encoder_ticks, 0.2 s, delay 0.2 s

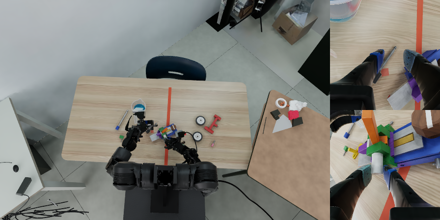R joints -9 13 -24 73 42 22 -14, 236 0 60, 54 69 -48, 32 -70 -64, 15. L joints -14 -24 32 73 -54 9 33, 340 104 70, 54 -34 -77, -7 -93 36, 28. Camera -41 -6 1324, 35 1 -94, 2 -100 -1
1948,2201,1774,2877,2531,2294,1887,15,1891,1771,2408,2875,1430,2147,2424,28

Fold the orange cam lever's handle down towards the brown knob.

1948,2201,1774,2877,2531,2294,1887,0,1893,1797,2338,2942,1316,2236,2647,28
